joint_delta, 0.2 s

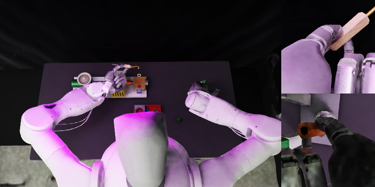R joints 89 -62 -22 108 -129 44 -25, 431 -349 97, 10 -73 -68, -96 -24 12, 17, tips -47 -81 198, -45 -106 197, -28 -77 98, -6 -78 91, 12 -85 82. L joints 98 -44 -36 89 87 14 -7, 559 83 239, 64 -58 50, -1 -66 -75, 10, tips -42 88 191, -44 109 194, -26 79 99, -6 81 93, 13 86 83. Camera 22 17 1262, 35 -1 -94, -3 -100 0

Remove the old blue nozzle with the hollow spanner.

R493500496494474518494483t500500500i500500500l500500500 L500500500500500500500490t500499500i500500500m500500500r500500500l500500500
